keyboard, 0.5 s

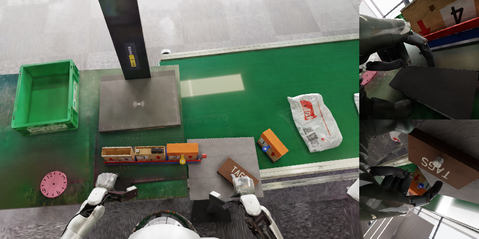R 241 1204 220, 8 100 3, -15 -2 99, 87, tips 23 96 127, 21 197 117, 2 108 56, -15 114 66, -36 110 60. L -315 1270 254, 1 100 0, -12 0 -99, 51, tips 22 -105 128, 23 -168 128, 2 -109 60, -15 -115 69, -37 -114 64. Camera 1300, -1 90 43, 100 1 0

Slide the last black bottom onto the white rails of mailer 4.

R> z3 L> a7 r27 w2 l1 x47
